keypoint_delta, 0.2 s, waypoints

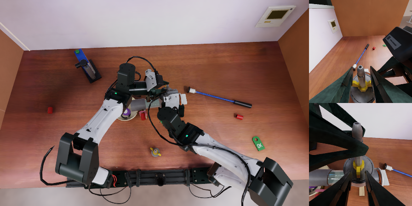R 51 712 286, -11 45 89, 99 -1 13, 26. L 44 661 318, 96 25 15, 15 4 -99, 36. Camera 903, -1 94 35, 100 1 0

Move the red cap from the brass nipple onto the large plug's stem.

R504492482507497505516491504 L471494498504508457497500536
